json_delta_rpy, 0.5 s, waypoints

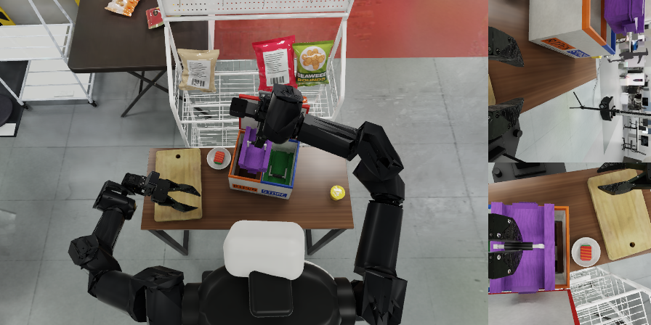R 511 -7 292, 4 20 -98, 97 -23 -1, 12. L 362 222 109, -20 -89 -41, -98 22 0, 47. Camera 9 43 1347, 38 0 -93, -3 -100 -1

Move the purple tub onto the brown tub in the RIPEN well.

{"right": {"position": {"x": 5.8, "y": 17.9, "z": 2.0}, "rotation": {"roll": 0.5, "pitch": -0.4, "yaw": -0.1}, "grip": 0.00}, "left": {"grip": 0.51}}
